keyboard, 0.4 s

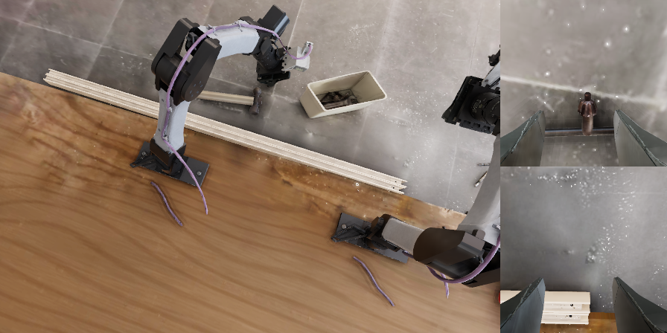R 480 691 269, 16 84 52, 96 0 -29, 42. L 74 921 489, 49 87 -6, -12 0 -99, 43. Camera 920, 0 98 21, 100 0 0

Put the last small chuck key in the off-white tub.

R> x1 L> d1 f10 s1 x43
